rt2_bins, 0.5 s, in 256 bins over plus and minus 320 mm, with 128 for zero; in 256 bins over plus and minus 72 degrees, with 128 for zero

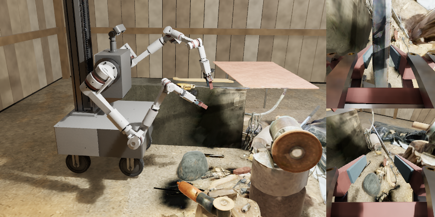R 586 -166 528, 68 46 -57, 56 -83 1, 63. L 640 86 583, 28 10 -96, 32 -95 -1, 38. Camera 525 -1838 1114, -10 93 -34, 99 11 0

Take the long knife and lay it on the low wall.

0 139 117 77 129 127 128 46 117 171 130 128 128 108 255
